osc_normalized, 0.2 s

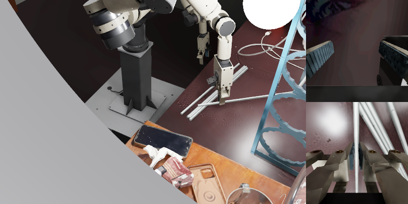R 577 -308 38, 8 6 -100, -64 77 0, 7. L 241 438 -404, 14 2 -99, -1 -100 -2, 76. Base. Camera 803 -1228 916, -35 63 -70, 87 49 0

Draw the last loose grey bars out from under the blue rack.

[-0.042, -0.056, 0.002, -0.002, -0.002, 0.217, 1.00, 0.000, 0.000, 0.000, 0.000, 0.000, 0.000, -1.00, 0.000, 0.000, 0.000]
